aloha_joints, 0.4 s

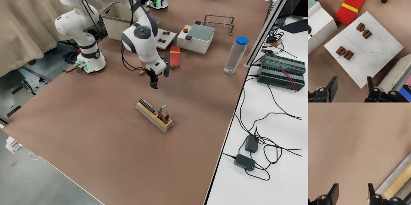R joints -17 10 7 -130 14 142 -44, 538 -583 141, 6 16 -99, 42 -90 -12, 50. L joints -73 -14 6 -147 19 154 -39, 216 58 252, 25 -27 -93, -68 -73 3, 50. Camera 862 -1147 851, -31 50 -81, 88 48 -3
[-1.266, -0.238, 0.102, -2.572, 0.327, 2.680, -0.680, 0.57, -0.289, 0.170, 0.126, -2.277, 0.239, 2.480, -0.769, 0.56]

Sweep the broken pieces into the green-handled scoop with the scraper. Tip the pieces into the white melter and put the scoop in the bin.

[-1.248, -0.473, -0.040, -2.720, 0.337, 2.517, -0.958, 0.56, -0.280, 0.200, 0.051, -2.204, 0.144, 2.437, -0.487, 0.57]
